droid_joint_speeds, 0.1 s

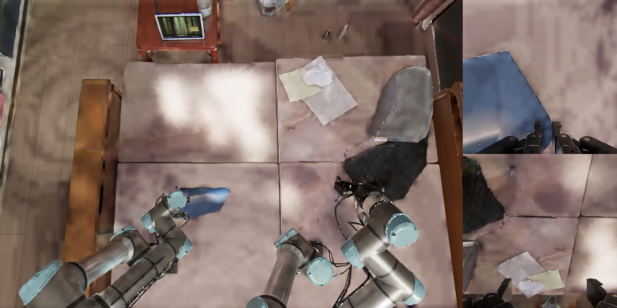R joints 46 -127 110 -96 -69 -42, 378 -418 441, 51 0 -86, -3 100 -2, 88. L joints 42 -102 144 -122 -82 -48, 296 289 44, -1 22 -98, 1 98 22, 15. Camera 309 24 1387, 16 -1 -99, 0 -100 1

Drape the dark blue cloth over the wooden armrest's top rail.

[0.00, 0.00, 0.00, 0.00, 0.00, 0.00, 0.00, -0.01, -0.14, 0.04, 0.20, 0.04, -0.20, 1.00]
